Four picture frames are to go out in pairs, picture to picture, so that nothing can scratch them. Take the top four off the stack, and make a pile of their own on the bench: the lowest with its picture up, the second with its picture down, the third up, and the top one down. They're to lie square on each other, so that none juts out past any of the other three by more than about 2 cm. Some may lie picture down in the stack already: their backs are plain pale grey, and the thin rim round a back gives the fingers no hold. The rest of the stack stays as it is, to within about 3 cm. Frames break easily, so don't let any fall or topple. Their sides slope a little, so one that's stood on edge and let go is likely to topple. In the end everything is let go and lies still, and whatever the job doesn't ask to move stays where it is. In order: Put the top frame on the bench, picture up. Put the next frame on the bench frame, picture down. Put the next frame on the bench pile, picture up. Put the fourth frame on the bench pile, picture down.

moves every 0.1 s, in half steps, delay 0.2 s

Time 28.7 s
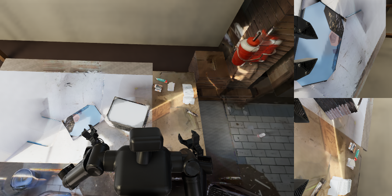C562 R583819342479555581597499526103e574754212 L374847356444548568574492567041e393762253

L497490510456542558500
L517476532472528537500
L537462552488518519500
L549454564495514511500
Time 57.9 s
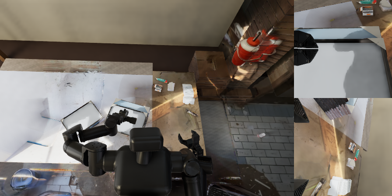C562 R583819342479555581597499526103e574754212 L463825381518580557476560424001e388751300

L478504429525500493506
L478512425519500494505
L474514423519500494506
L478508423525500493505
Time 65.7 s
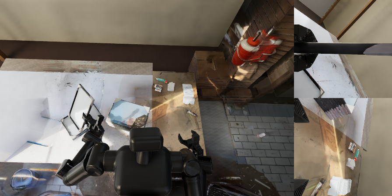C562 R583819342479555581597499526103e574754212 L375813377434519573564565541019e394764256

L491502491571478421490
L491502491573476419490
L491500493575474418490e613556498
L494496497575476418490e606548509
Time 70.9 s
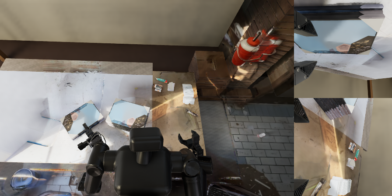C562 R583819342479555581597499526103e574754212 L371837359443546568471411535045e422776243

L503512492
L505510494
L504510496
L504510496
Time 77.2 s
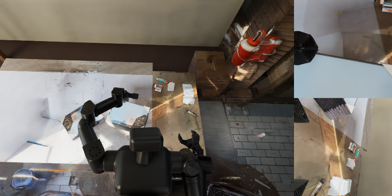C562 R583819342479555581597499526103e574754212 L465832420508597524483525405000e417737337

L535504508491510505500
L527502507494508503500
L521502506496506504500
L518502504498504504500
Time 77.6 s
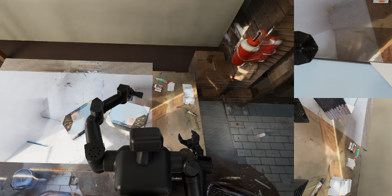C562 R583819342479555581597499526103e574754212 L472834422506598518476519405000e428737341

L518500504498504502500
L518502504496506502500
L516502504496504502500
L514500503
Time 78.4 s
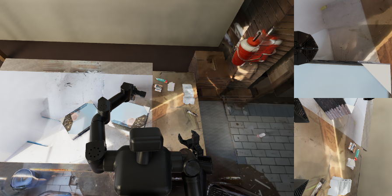C562 R583819342479555581597499526103e574754212 L476834423505599514472515405000e438737342

L502524498498502502500
L500550496
L496548481496502502500
L493530469492502503500
L490514465487500505500
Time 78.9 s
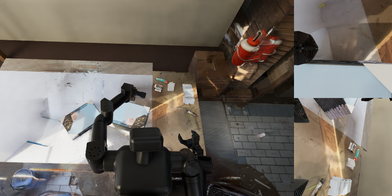C562 R583819342479555581597499526103e574754212 L476841421504599513471513405000e442740342

L486510464485500504500
L487506456481500504500
L483506452481500506500
L483504452487500505500
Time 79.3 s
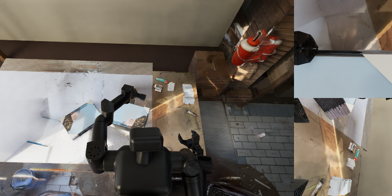C562 R583819342479555581597499526103e574754212 L474843414501600503470503405000e441740341

L483500452494500503500
L481498452500500500500
L481496452504500498500
L484474464515500496500e402500473
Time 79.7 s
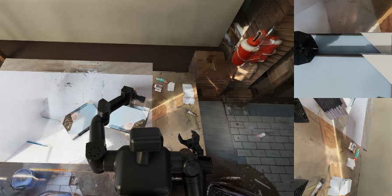C562 R583819342479555581597499526103e574754212 L472843405499600498471498404000e432740340

L488452479523502492500e399496467
L494450477532500487500
L489458473536500488500
L485478454536502488500
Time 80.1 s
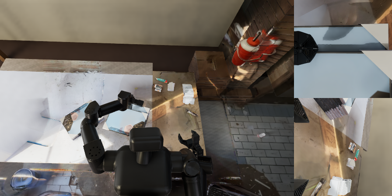C562 R583819342479555581597499526103e574754212 L469835401503599514471515405000e414740334

L482492446536500488500
L478502429534500488514
L476504421532500487505
L480508440517500492500
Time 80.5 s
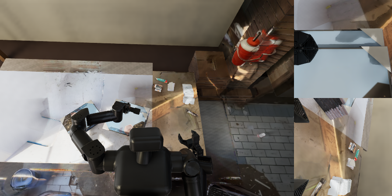C562 R583819342479555581597499526103e574754212 L467831393512590541473543414001e398741323

L481510438515500494500
L478498439527500493500
L479510429519500494505
L478514425517500494506
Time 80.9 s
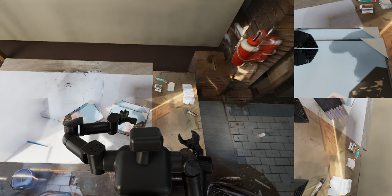C562 R583819342479555581597499526103e574754212 L464830384517582555476558422001e389743312

L478502429525498493506
L476512423519498494505
L478514423519500494506
L474506425525500493505
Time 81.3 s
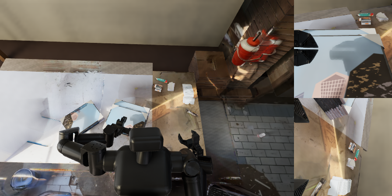C562 R583819342479555581597499526103e574754212 L460830370521569570480573435003e382745298

L476512427519500494500
L478514425519500492500
L478506427527500491500
L477514435517500496500
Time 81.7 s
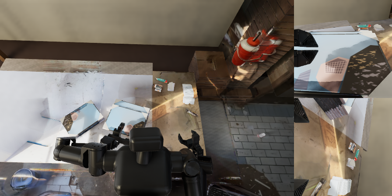C562 R583819342479555581597499526103e574754212 L457829358525552582485586450006e380746288

L481520436519500496516e501516456
L479514437529500491516e509526453
L482524440517500494512
L484536446519500494527
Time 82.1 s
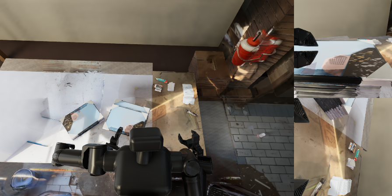C562 R583819342479555581597499526103e574754212 L453830347528533590490594469017e380749280

L487534454531500489524
L490562467533498492532
L499566490535498490521
L513542528525500493513
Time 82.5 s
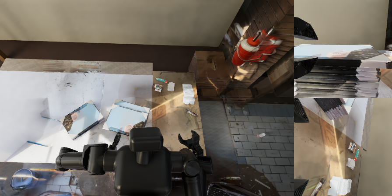C562 R583819342479555581597499526103e574754212 L450837338529513595496599487045e385757275

L517522546510500497505
L516502552508500499500e522518504
L513498546e514512500
L506500533
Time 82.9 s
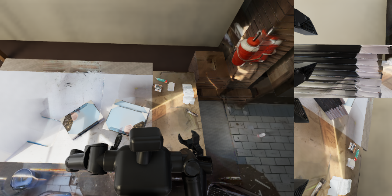C562 R583819342479555581597499526103e574754212 L453843344530501595500600500058e394767275

L507498527
L507498525
L506496523
L506496519
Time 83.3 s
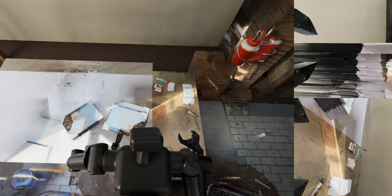C562 R583819342479555581597499526103e574754212 L454843349530501595499600500058e396768276

L504496519
L506498519
L504498519
L503496512
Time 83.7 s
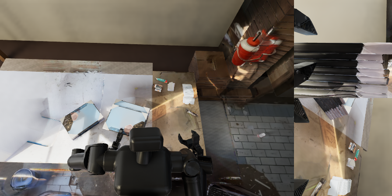C562 R583819342479555581597499526103e574754212 L455843352530501595499600500058e397769277

L499496506
L500498504
L500498504
L500498504
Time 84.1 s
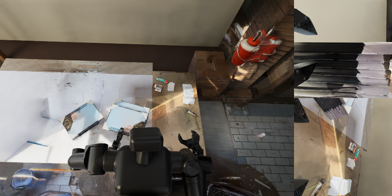C562 R583819342479555581597499526103e574754212 L455843353530500595499600500058e397769278

L500496504
hold
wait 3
L500500500500500498460
L500500500500500498460
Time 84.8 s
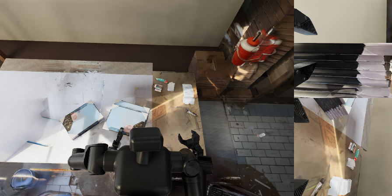C562 R583819342479555581597499526103e574754212 L455843354530500595500600500058e397769278

L500500500500500500460
L500500500500500500469
L500502500500500500481
L500502500500500500483
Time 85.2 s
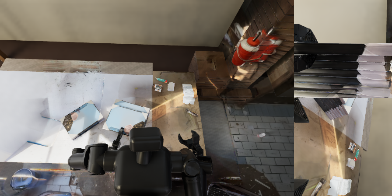C562 R583819342479555581597499526103e574754212 L455843354530500595500600500019e397769278

L500502498500500500483
L500500498500500500483
L492474501
L483450504
L457434511500488496490
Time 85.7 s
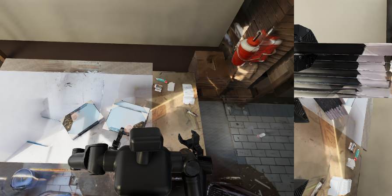C562 R583819342479555581597499526103e574754212 L455842354530501596500600499019e395767278

L438434519501476492490
L431448523501468488490
L437462521500466486490
L442470518500464484490
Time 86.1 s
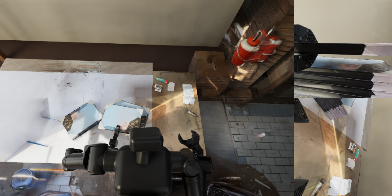C562 R583819342479555581597499526103e574754212 L444831357515501599505600498019e389762276

L442470518502464484490
L442472520504464484490e509510469
L441470522506464483490e512512465
L434474517504464480490
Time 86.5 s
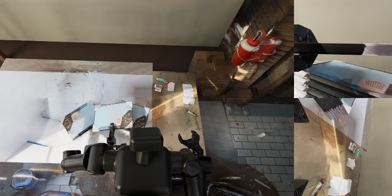C562 R583819342479555581597499526103e574754212 L431827361490502599515599500019e389762272

L432472517504468482490
L454472517505480489490
L454470517507482487490e503500476
L442470518508478483490e501498470
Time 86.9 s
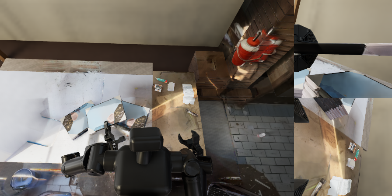C562 R583819342479555581597499526103e574754212 L419824364469503595526596505019e390763268

L440472516508478485490
L442474516506480485490
L438468519506480481490
L439464522508482485490e496494479
